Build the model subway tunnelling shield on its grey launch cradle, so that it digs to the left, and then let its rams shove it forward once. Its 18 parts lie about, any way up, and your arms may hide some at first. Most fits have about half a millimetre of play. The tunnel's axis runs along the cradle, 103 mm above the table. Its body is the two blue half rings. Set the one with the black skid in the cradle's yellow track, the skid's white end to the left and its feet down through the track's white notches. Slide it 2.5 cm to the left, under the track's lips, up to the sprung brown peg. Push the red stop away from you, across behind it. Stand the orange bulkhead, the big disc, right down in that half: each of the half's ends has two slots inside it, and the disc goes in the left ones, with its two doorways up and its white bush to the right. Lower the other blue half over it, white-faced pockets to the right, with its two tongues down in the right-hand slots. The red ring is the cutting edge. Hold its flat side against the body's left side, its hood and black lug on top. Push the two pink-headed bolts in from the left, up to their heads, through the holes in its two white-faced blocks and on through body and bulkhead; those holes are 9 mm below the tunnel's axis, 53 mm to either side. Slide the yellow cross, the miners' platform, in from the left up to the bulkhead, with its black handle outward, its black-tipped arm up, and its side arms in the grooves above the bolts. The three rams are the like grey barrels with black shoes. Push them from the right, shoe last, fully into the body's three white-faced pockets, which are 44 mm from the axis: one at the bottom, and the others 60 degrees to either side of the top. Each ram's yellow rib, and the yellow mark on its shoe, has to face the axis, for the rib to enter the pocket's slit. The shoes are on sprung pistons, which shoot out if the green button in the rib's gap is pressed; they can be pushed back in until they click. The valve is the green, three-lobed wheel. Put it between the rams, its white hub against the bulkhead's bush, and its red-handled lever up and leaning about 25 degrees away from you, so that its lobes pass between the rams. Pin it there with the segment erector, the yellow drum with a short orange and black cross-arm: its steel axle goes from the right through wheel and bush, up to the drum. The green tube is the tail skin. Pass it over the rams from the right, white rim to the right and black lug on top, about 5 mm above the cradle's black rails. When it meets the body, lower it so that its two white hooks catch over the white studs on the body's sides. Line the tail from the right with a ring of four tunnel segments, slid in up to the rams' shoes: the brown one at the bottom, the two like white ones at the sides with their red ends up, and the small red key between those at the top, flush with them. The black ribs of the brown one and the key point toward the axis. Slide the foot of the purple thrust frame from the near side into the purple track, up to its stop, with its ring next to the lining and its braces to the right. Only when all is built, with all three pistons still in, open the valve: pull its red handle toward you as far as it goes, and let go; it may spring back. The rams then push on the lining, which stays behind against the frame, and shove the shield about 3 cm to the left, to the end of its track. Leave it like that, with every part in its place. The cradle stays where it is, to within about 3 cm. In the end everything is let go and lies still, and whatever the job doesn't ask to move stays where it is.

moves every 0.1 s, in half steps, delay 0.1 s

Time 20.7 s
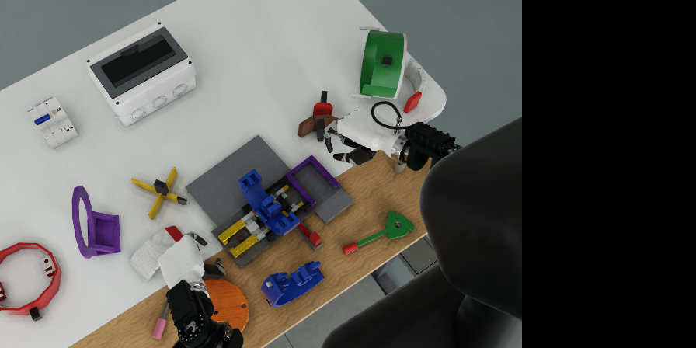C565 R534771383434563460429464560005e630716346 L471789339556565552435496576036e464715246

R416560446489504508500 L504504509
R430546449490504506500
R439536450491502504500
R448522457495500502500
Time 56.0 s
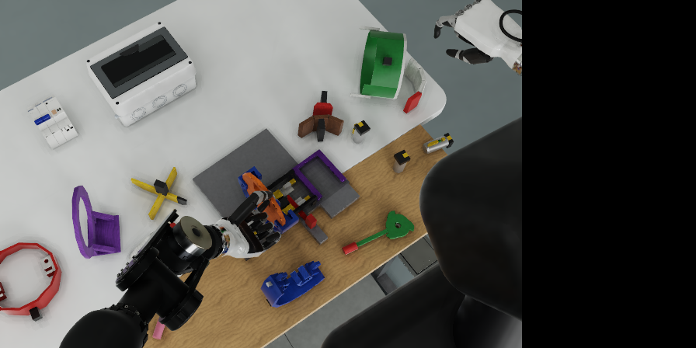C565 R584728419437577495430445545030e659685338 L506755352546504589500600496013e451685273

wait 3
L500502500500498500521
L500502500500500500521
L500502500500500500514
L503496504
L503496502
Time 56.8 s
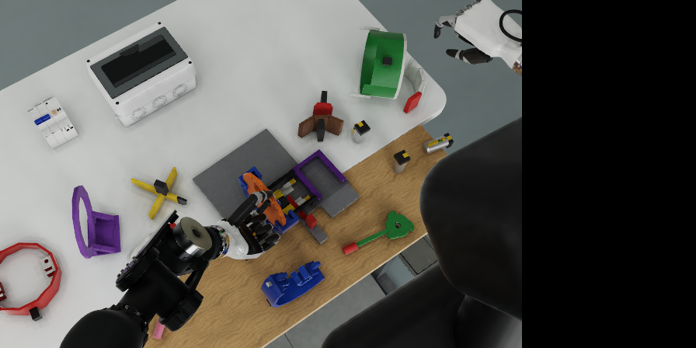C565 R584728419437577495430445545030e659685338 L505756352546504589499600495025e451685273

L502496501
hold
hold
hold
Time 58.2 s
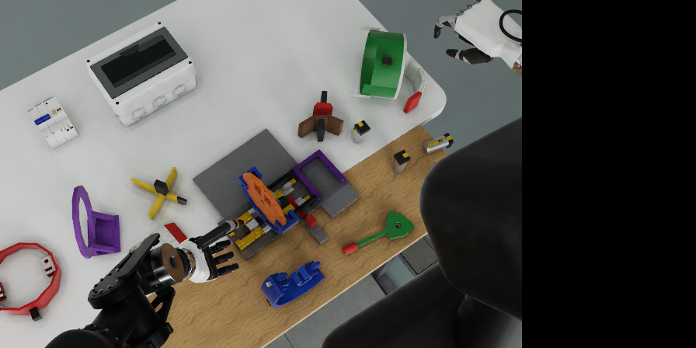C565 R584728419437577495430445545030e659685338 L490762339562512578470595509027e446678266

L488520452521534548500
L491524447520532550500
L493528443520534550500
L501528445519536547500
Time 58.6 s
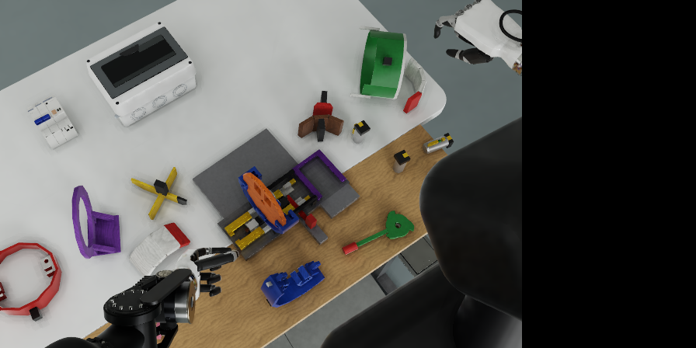C565 R584728419437577495430445545030e659685338 L485768328573527563443575533027e445674264

L504526447520536546500
L515526453523536545500
L522530457523536545500
L526532462522534542500
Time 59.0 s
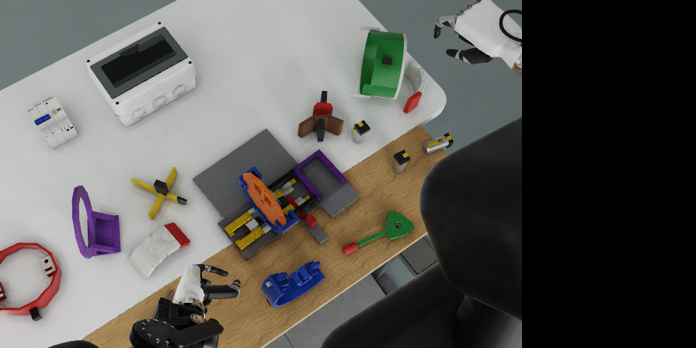C565 R584728419437577495430445545030e659685338 L484773320575545549434545560027e445676263

L516542454520528541500
L510550446519524543500e521606385
L514552446522524542500e533598397
L529556452521522537500e541592418
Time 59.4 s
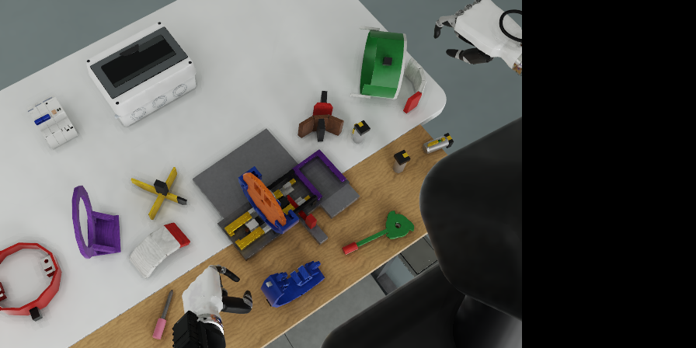C565 R584728419437577495430445545030e659685338 L487776318572556542441517579027e447691251

L544558458518520529500e548584440
L554552473508512514500
L546540491503504504500
L528518504
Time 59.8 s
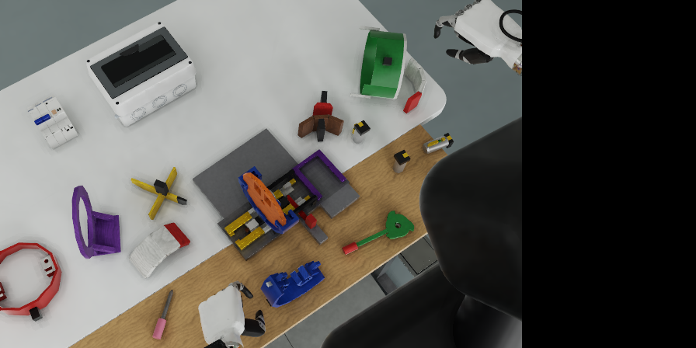C565 R584728419437577495430445545030e659685338 L493785313566563541449497586027e454704241

L512508502e511514488
Le506506485
L503504495
L502502497
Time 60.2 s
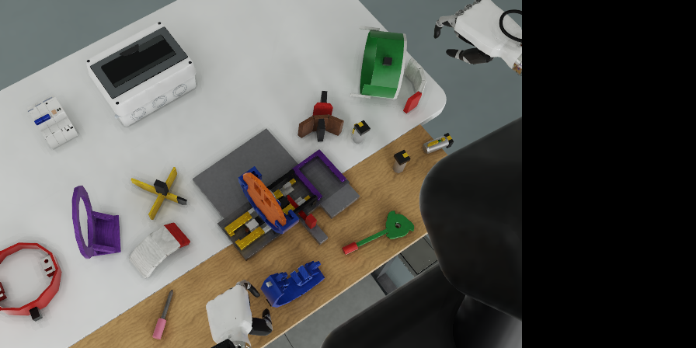C565 R584728419437577495430445545030e659685338 L495786314566563541449497586027e456707240

hold
hold
hold
L508506507
L516516512
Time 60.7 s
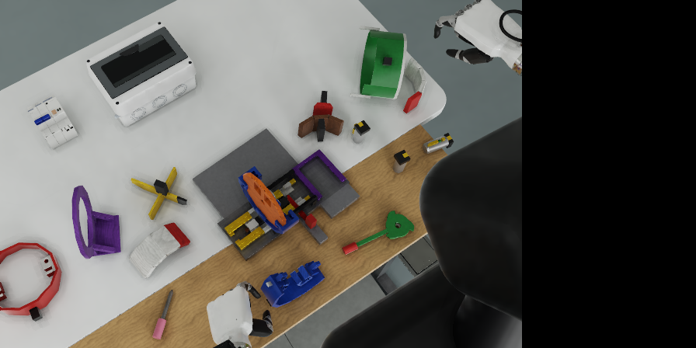C565 R584728419437577495430445545030e659685338 L496787314566563541450497586027e457708240

L523520515
L526520515e534534485
L522516510e535532474
L525522493
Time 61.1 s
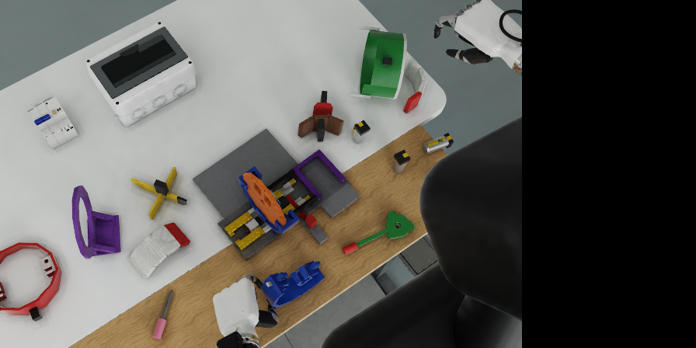C565 R584728419437577495430445545030e659685338 L498789318565563543449495586027e461712241

L519520487494502499500
L511520485493502501500e509508491
L507518483493502501500e509506489
L506520481493502501500
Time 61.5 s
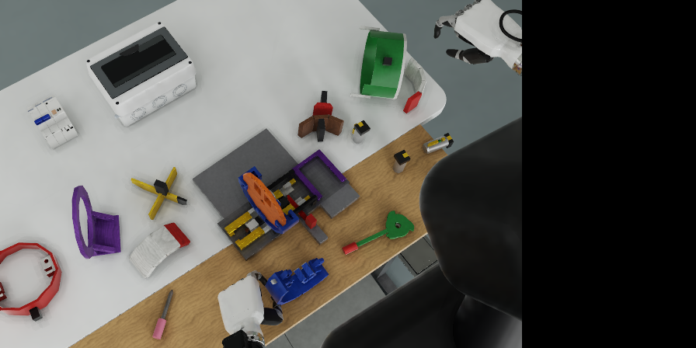C565 R584728419437577495430445545030e659685338 L500789319566562544449494586027e463714239

L505518482493502501500
L505518482491502500500
L505518482491502500500
L505518482493502501500
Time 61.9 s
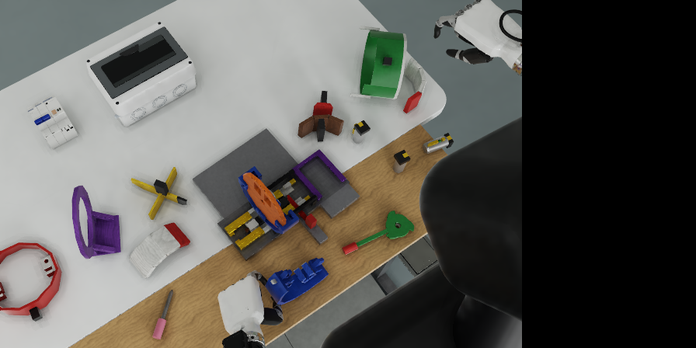C565 R584728419437577495430445545030e659685338 L500789319566561544449494586027e464714238

L505518482493502501500
L505518482493502501500
L505518482493502501500
L505518482493502501500
L505518482493502501500
L498510478493502501500
L492504473493502501500
L486492476
L480484487e501492457
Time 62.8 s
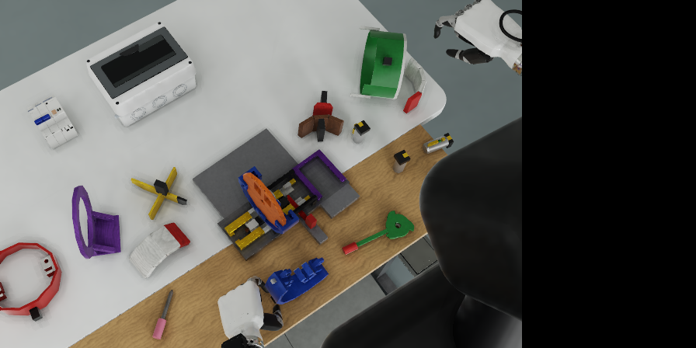C565 R584728419437577495430445545030e659685338 L500789316566563541450496586027e463714237

L484490491e507498463
L500506479
L503506490
hold
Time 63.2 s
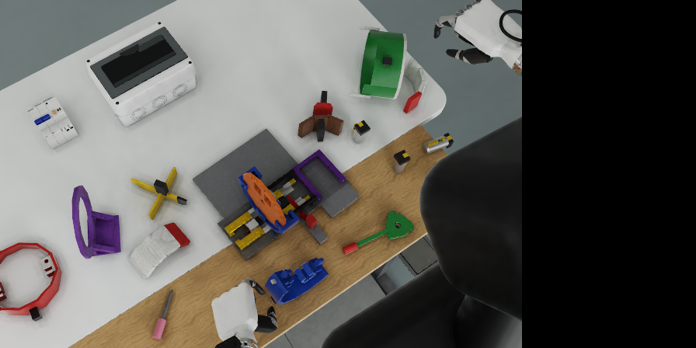C565 R584728419437577495430445545030e659685338 L498787315566563541449496586027e463713232

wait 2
L501502498500500500509
L500500500500500500509
L500500500500500500506
hold
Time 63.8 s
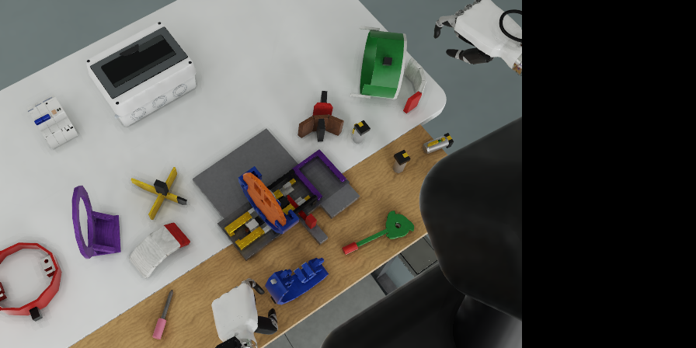C565 R584728419437577495430445545030e659685338 L498788315566563541449497586033e463713232

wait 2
L505502503
L512506507500498500500
L517510507
L517510507e536524481
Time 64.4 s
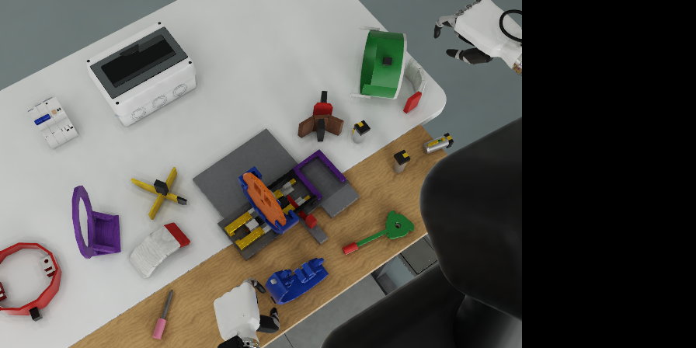C565 R584728419437577495430445545030e659685338 L499788316565563541449496586034e465714232

L514510508e540524474
L521518496
L515510497
L503502502
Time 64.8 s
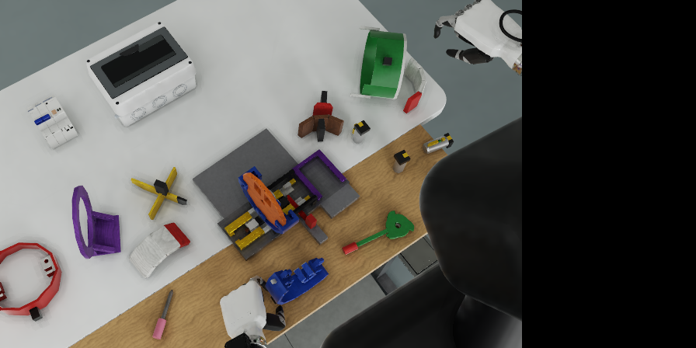C565 R584728419437577495430445545030e659685338 L501790317565563541449497586034e470717230

hold
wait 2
L503504502498498499500
L505506503
L507506504
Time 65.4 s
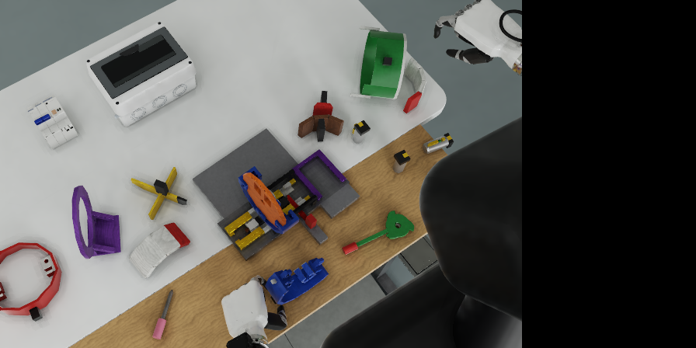C565 R584728419437577495430445545030e659685338 L502791317566563542448497586034e471718230

L507506504e526512487
L505504503e522510485
L511506492
L505502496
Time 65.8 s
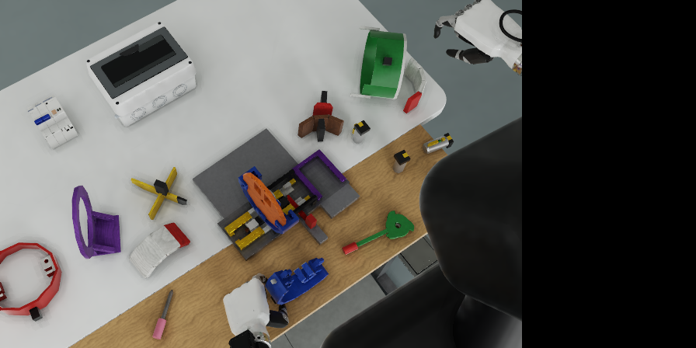C565 R584728419437577495430445545030e659685338 L503791318565563542448497585034e473719229

hold
L501500498500500500464
L501500498500500500464
L500500500500500500489
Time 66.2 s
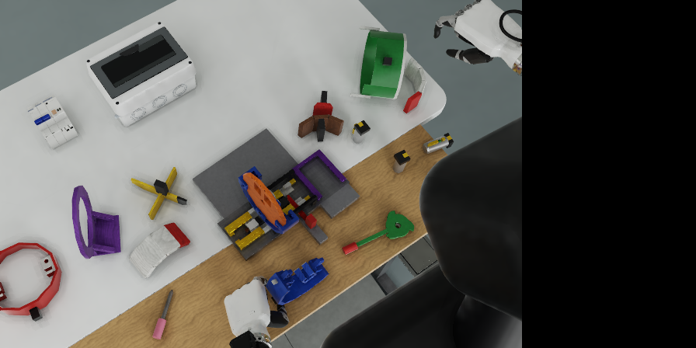C565 R584728419437577495430445545030e659685338 L503791318565563542448497585015e473719229

L500500500500500500488
L500500500500500500488
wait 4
L500480500
L500460500
L496442503500496488490
L493436505498492476490e490482469
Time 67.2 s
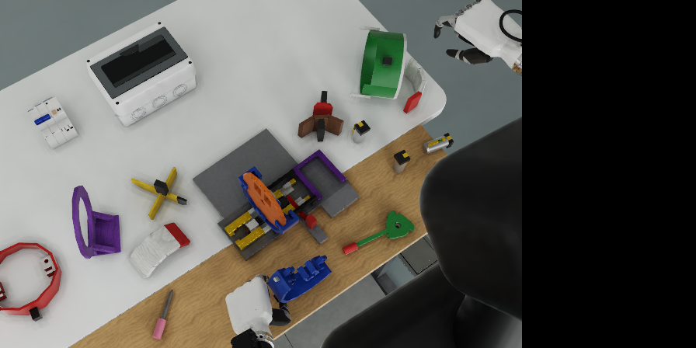C565 R584728419437577495430445545030e659685338 L504786318567562542448499585016e472718227

L493440508495488463490e495486472
L503450506493484450490
L499450513492480445490
L498448520493480443490
